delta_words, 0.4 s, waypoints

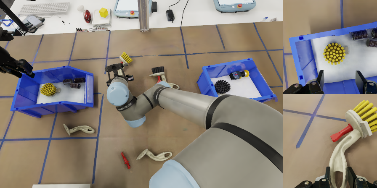R -151 652 395, -15 73 67, 97 -2 24, 31. L -518 475 314, -1 100 2, 100 1 -4, 54. Camera 687, -5 91 41, 100 6 0

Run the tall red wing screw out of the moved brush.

R right 33 up 88 near 50 tipnear 26 ccw 11 tipright 2 close 31 L right 79 down 4 near 30 tipnear 1 cw 51 tipleft 1 close 41
